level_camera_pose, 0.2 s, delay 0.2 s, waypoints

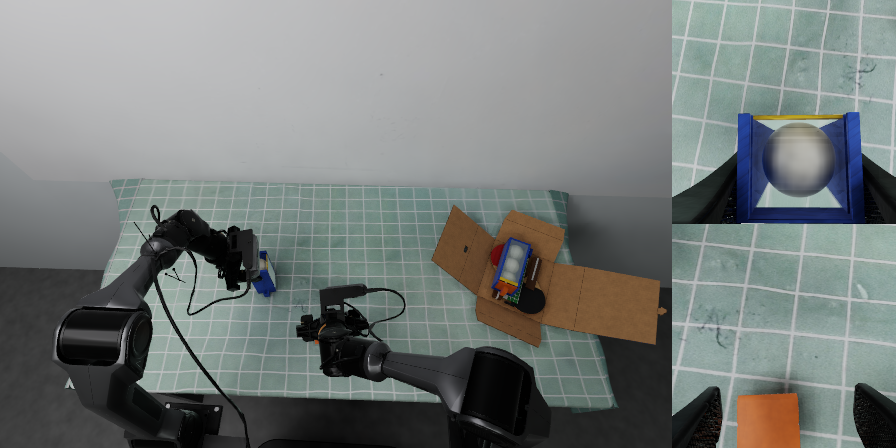R -13 837 235, -9 87 48, 99 4 13, 72. L -182 801 345, 50 87 8, 12 2 -99, 52. Camera 911, 0 87 50, 100 0 0
R497709309491587548599504513072 L455700336550587508512502401052

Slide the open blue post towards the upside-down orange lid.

R494710306492587549599502513072 L455700336549587506512500401012
